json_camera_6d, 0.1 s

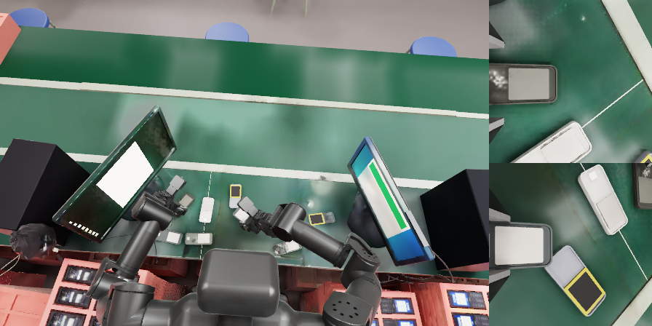R 10 240 1283, -40 7 91, 65 -68 34, 50. L -288 184 1308, 20 14 97, 79 56 -25, 70. Camera 1314, 2 -42 -91
{"right": {"position": [0.010, 0.240, 1.283], "rotation": [-0.644, -0.731, -0.224, 0.652, -0.678, 0.339], "gripper": 0.050}, "left": {"position": [-0.288, 0.184, 1.308], "rotation": [0.574, -0.819, 0.004, 0.794, 0.556, -0.246], "gripper": 0.070}}

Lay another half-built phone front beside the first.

{"right": {"position": [0.007, 0.243, 1.281], "rotation": [-0.737, -0.616, -0.277, 0.510, -0.777, 0.369], "gripper": 0.031}, "left": {"position": [-0.288, 0.184, 1.308], "rotation": [0.575, -0.818, 0.005, 0.794, 0.556, -0.245], "gripper": 0.070}}
